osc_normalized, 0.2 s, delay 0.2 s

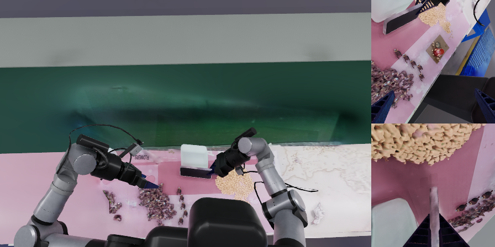R 375 -37 55, -25 51 -82, -95 3 30, 10. L 263 202 285, 0 -73 -69, -48 -61 64, 103. Camera 44 59 1234, 45 3 -89, 8 -100 1

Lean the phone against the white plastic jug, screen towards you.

[0.018, 0.005, -0.014, -0.010, -0.019, 0.002, 1.00, 0.000, 0.000, 0.000, 0.000, 0.000, 0.000, -1.00]
